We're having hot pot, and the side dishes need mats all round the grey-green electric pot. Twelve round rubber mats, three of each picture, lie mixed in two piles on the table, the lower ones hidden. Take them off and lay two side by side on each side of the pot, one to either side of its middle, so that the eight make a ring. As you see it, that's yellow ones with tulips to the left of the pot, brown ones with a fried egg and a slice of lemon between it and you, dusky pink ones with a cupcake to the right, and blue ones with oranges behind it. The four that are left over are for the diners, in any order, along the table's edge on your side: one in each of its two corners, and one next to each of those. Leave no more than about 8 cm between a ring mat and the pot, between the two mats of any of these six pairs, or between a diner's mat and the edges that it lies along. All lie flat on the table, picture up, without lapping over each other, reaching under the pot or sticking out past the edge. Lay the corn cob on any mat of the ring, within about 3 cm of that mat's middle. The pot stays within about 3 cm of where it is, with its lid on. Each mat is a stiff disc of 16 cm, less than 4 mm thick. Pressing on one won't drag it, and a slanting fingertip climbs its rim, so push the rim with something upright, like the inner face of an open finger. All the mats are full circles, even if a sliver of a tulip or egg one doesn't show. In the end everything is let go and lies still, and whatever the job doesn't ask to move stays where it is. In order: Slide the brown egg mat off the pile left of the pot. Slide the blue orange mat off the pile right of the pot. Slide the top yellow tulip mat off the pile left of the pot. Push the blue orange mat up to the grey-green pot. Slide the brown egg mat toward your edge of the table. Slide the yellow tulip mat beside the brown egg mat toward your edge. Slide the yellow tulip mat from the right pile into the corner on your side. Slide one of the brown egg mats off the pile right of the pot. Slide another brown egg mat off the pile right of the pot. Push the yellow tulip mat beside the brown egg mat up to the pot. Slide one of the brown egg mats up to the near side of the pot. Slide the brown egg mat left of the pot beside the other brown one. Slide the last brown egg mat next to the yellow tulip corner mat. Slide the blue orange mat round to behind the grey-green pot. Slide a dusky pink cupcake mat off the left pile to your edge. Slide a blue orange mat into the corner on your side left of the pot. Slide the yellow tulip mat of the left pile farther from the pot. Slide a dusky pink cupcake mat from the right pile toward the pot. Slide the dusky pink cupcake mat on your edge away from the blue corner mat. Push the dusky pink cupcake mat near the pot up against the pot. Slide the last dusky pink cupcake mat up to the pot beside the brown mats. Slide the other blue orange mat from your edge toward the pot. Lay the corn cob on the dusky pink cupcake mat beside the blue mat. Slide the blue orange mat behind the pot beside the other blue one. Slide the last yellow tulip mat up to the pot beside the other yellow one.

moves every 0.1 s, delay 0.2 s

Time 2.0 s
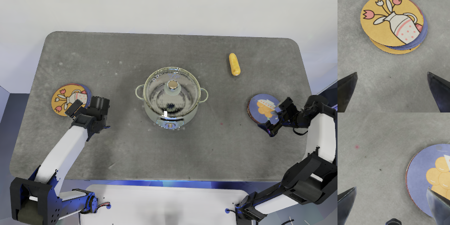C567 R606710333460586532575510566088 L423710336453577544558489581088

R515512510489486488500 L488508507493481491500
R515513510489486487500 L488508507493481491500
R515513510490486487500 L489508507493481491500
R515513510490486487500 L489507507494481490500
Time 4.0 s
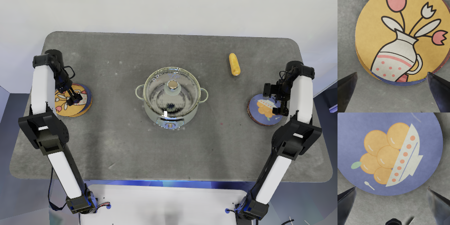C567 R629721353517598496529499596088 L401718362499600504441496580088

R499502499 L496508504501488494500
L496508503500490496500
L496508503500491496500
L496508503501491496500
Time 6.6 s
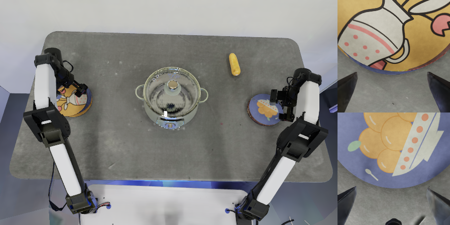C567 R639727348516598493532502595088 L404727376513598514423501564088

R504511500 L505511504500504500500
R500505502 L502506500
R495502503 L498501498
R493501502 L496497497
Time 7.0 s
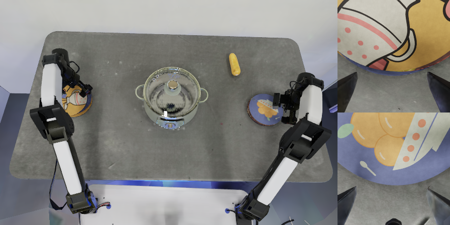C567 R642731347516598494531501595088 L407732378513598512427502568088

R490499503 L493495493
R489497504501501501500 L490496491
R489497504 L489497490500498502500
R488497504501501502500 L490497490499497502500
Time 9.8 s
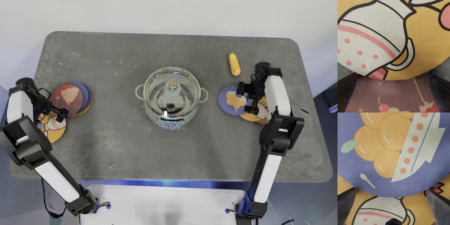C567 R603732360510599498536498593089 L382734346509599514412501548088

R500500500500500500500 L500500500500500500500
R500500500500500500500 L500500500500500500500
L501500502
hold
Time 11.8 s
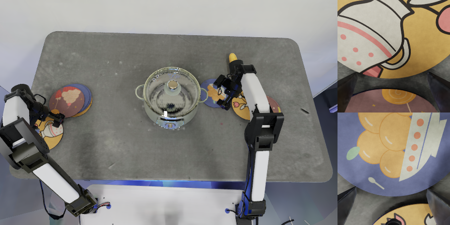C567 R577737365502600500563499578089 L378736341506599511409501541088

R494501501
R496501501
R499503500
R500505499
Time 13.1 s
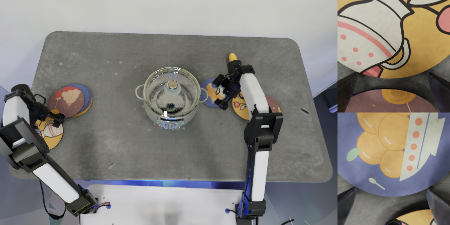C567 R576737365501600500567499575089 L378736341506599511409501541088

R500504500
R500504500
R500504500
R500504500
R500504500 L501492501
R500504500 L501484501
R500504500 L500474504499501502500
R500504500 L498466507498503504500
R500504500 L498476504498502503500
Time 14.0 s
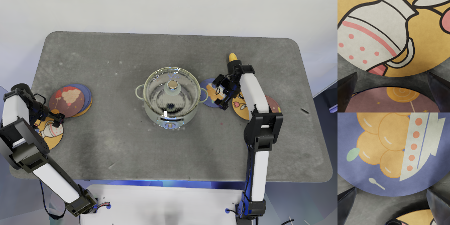C567 R576737365501600500567499575089 L379734340508599509409503542088

R500504500 L497490500
R500504500 L496497500
R500504500 L495497502
R500504500 L495497502
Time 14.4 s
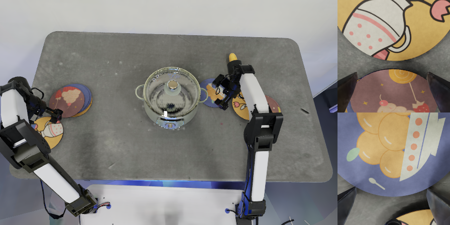C567 R576737365501600500567499575089 L380727341507600506410504544088

R500504500 L494498502
R500504500 L495498502
R500504500 L497499502
R500504500
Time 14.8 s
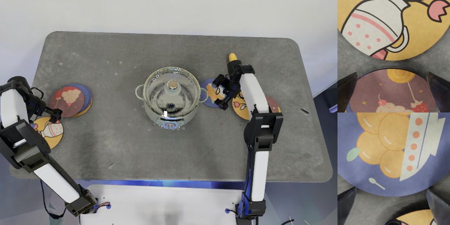C567 R576737365501600500567499575089 L379727341506600507410502543088

R500504500
R500504500
R500504500
R500504500
R501493499 L500500500501512501500
R502482498 L500500500501524502500
R509471497499504502500 L500500500501541504500
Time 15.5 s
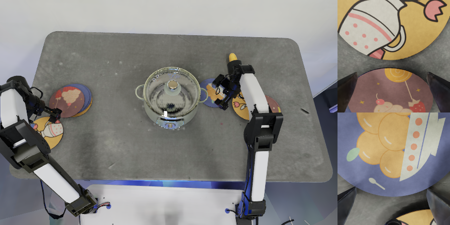C567 R576737365501600500567500575089 L378726342505600507411501545088

R516462498500508504500 L500500499502552505500
R526470497501515507500 L501500499502560505500
R531480495501518509500 L501501499502564505500
R530484497502519509500 L501500500502565505500
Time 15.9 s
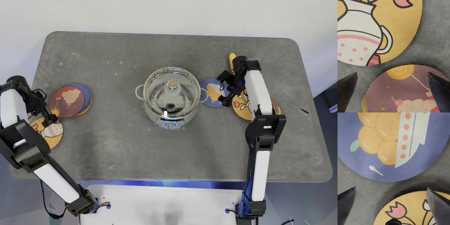C567 R579729364497600499571503570089 L378726342504600508445496583088

R528484499503519509500 L500500500502565505500
R523484500503517508500 L500500500502566505500
R520485500504515507500 L501501500502566505500
R511488501500525505500 L500501501503566505500
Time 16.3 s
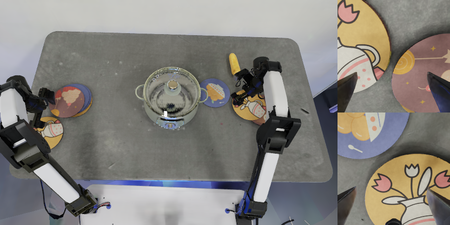C567 R591726362487599501585511551089 L379726342505600507522492597088

R503490502497536504500 L500500501503566505500
R499491502494549504500 L501500502503566505500
R499493501491557504500 L501500502503566505500
R500492502491562504500 L502500502503566505500
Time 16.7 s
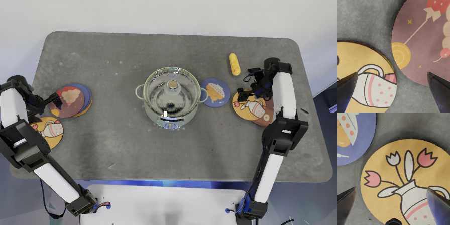C567 R595724362482598504597517518089 L379726341505600507586493550088

R501492502490564503500 L502500503503566504500
R502493502490564503500 L503500503503566504500
R502493502490564503500 L503500503503566504500
R503494501490564503500 L503500503503566504500
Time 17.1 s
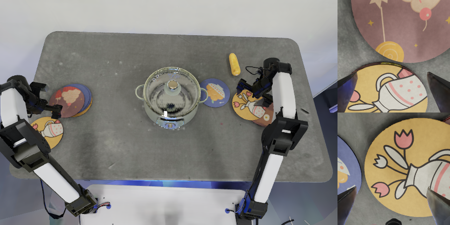C567 R594724362481598504581518444089 L378726341504600506596498471088

R503493501490564503500 L503500502503566504500
R504492501491560502500 L504500502503559503500
R504491501492555502500 L504499502503553502500
R504491501494542501500 L498498495501537502500
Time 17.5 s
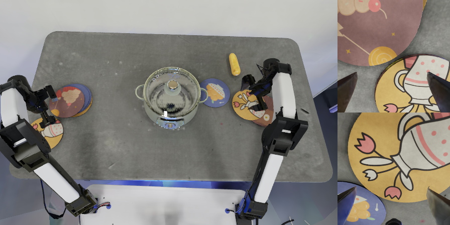C567 R594725362480598504517507402089 L378727340503600505545503411088

R504492501496531500500 L491497487499524502500
R504492500499517499500 L484496479498518503500
R504491500500507499500 L483496477498517504500
R504491501 L491496485499512502500
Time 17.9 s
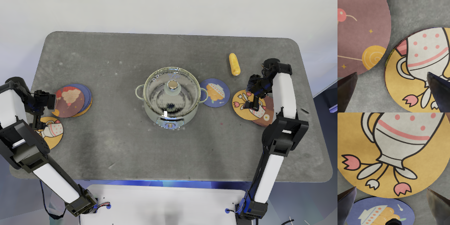C567 R594725362480598505469498405089 L375727338501600504503504400088

R504492500 L492497489500510502500
R503495498 L493497488500510501500
R503495498 L491497487500509502500
R503496499 L496497493500506501500
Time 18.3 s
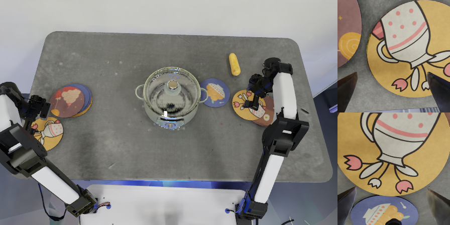C567 R594723363480598506466499406089 L369726331497600501488501401088

R503496499 L498498495501506500500
R502496500 L498498494501506500500
R501497500 L497497494501505500500
L497498495501505501500
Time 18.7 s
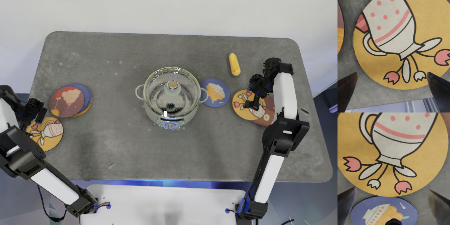C567 R595723362481598505465498406089 L366726328495600501480500402088

L499498497501503500500
L499498496501503500500
L499498495501504500500
L499498496500504500500
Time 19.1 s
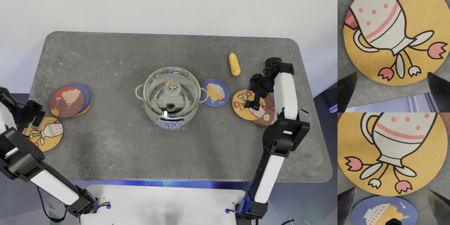C567 R595722362481598506465499406089 L364725326493600501475499403088

L500498498
L502498500
L503498500
L503499501
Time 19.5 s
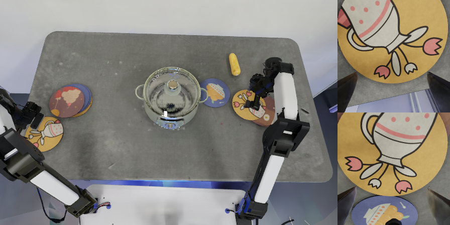C567 R595722362481598506465499406089 L363725325492600500472498404088

L503499501
L503499500
L503499500
L502499501
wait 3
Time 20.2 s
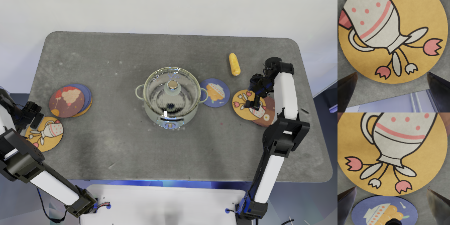C567 R595722362481598506465499406089 L363725325493600501472499404088

hold
R494503503 L491503502
R488505506501501500500 L482507504
R480509510501502500500 L472515505500499500500
R476512512 L470521506
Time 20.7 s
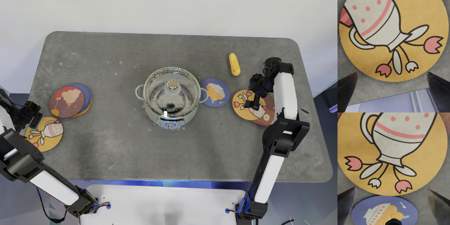C567 R594722362481598506465499406089 L361725325493600502472499404088

R483511509500502500500 L477517505
R484514509500503500500 L485517504
R482517511500503499500 L489519504
R485521509 L495517502
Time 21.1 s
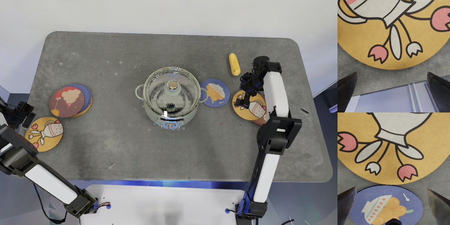C567 R586725366481598507464500407089 L352731327493600501473499404088

R489519506 L501511501
R501513503 L510506498
R506510500 L517504497
R511506497 L526501495501499501500
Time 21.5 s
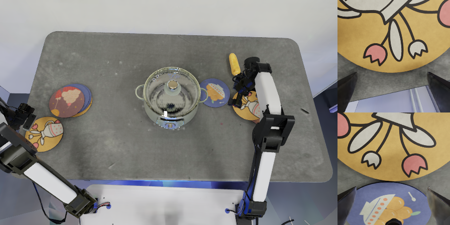C567 R581731369482598507463500407089 L351736327493600501472499404088

R514503496 L533502491
R510499499 L523502494
R517499496501503499500 L522501495500497500500
R526500492500505498500 L530502492500496500500
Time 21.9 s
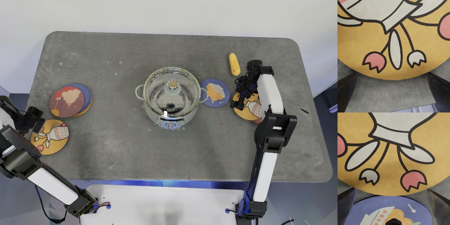C567 R585733367483598506461499408089 L360736324493600502472500404088

R534499490499507497500 L538502491500497499500
R527499493499505497500 L537502492500497499500
R516500495499503497500 L537502492500497499500
R511500495 L539502492500496499500
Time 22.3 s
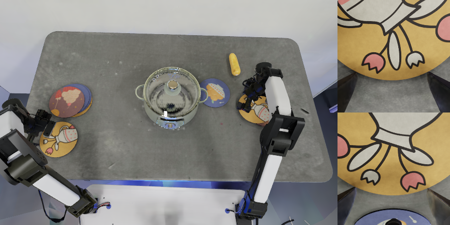C567 R593733364484599507455499411089 L371735320492600502475500403088

R507501497 L525502495500497499500
R509501497500501499500 L526503495500497499500
R510501496500501498500 L533502493500496499500
R513501495499502498500 L541501493500497499500
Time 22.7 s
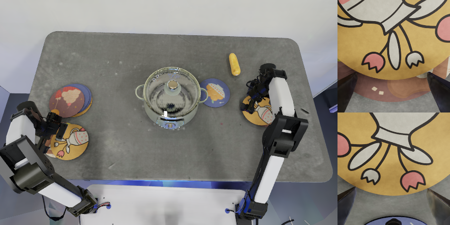C567 R596733362486599507453500412089 L382735317491600502478500402088

R509501497 L525502496500497499500
R509501496 L524501496500497499500
R511501495499501499500 L531501495500496499500
R514501493499502498500 L540501494500497499500
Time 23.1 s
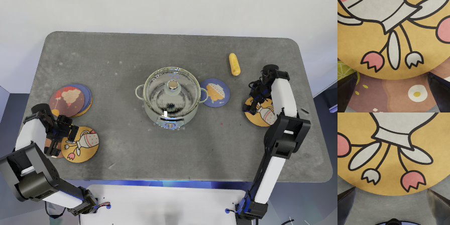C567 R599733361487599507451500413089 L394736314492600501480500402088

R510501495 L526502495500497499500
R512501495499501498500 L526502496500497499500
R515501493499502499500 L532501495500496499500
R519501491499503498500 L540501494500497499500
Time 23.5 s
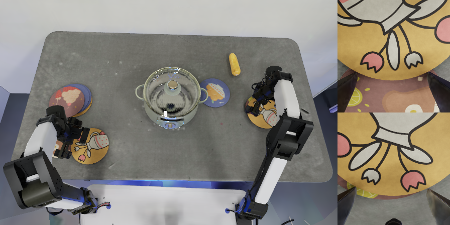C567 R602733359489599506450500414089 L405736312491600501483500402088

R514501494 L525501496500497499500
R516501492500502498500 L524500497500497500500
R522501489499504498500 L531501496500497500500
R530501485499505498500 L539501495500497499500
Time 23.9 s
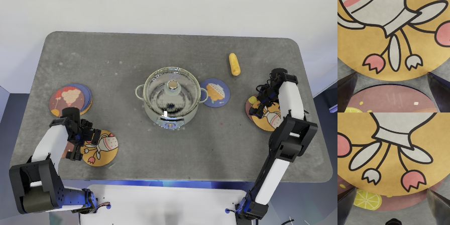C567 R607733356490599506447500415089 L416736310491600501484500401088

R520501490499503498500 L524501497500496499500
R519501489499503498500 L525501497500497499500
R522501486499505499500 L532501496
R529500482499507499500 L540501495500498499500
